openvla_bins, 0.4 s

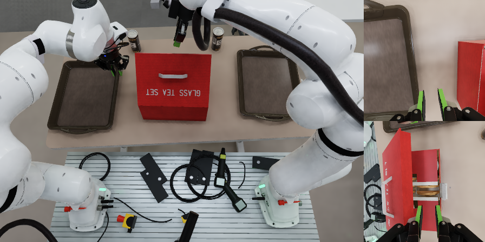R -17 -301 868, -25 50 83, 5 -85 53, 26. L -269 -203 960, 1 41 91, 100 -3 0, 25. Camera 959, -1 -42 -91

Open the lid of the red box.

129 145 157 89 126 129 74 128 128 128 128 128 128 73
